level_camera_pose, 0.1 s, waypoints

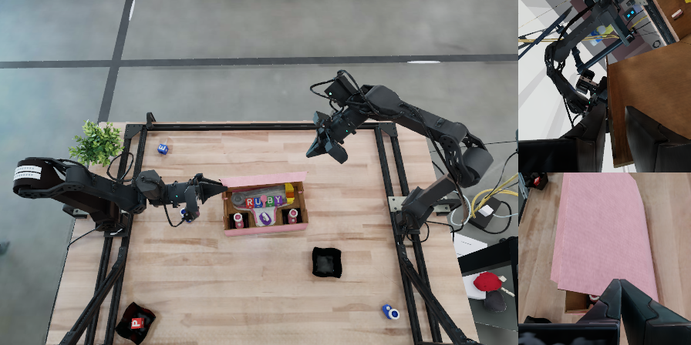R 144 815 446, -67 65 -35, -8 41 91, 0. L -102 835 352, 99 -3 12, -5 78 62, 15. Camera 1041, 0 90 43, 100 0 0
R536704361433565465492541591000 L474709338599497512495578562015

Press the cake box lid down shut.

R525703357433565465493541591000 L470707338599506512488578561016
